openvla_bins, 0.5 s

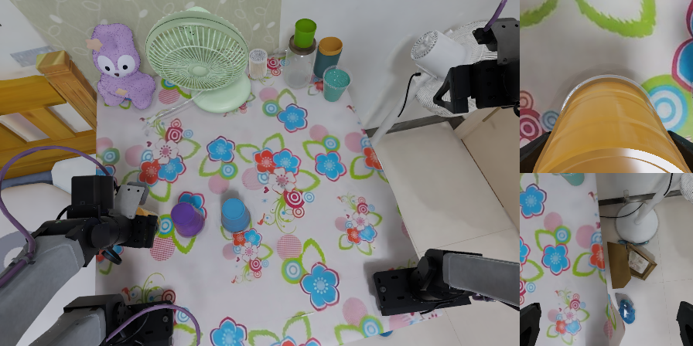R 347 -129 500, -9 -2 100, 99 -11 9, 89. L -278 122 688, 4 10 99, 99 13 -5, 71. Camera 715, 0 -42 -91

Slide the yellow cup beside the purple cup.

128 128 128 128 128 128 254 128 128 128 128 128 128 255
